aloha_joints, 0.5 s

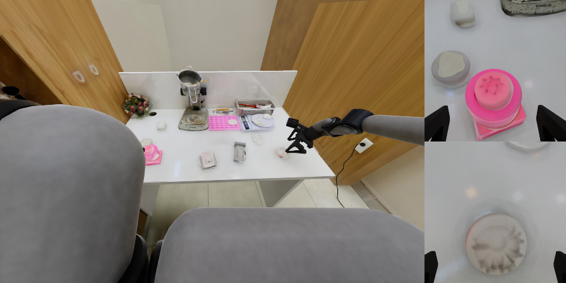R joints -52 73 -62 -93 33 16 -47, 493 -315 76, 22 41 -89, 89 -47 0, 88. L joints -44 108 -82 -122 70 -23 -1, 400 372 144, 85 -17 -50, -20 -98 0, 66. Torso joints 560. Base. Camera 67 61 534, 70 0 -72, 0 -100 0
[-0.772, 1.878, -1.432, -2.121, 1.230, -0.396, -0.022, 0.74, -0.902, 1.269, -1.081, -1.630, 0.577, 0.288, -0.823, 0.98, 0.560, 0.000, 0.000, 0.000]

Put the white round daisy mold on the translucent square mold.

[-0.772, 1.878, -1.432, -2.121, 1.230, -0.396, -0.022, 0.76, -0.866, 1.252, -1.078, -1.596, 0.564, 0.263, -0.817, 1.00, 0.560, 0.000, 0.000, 0.000]
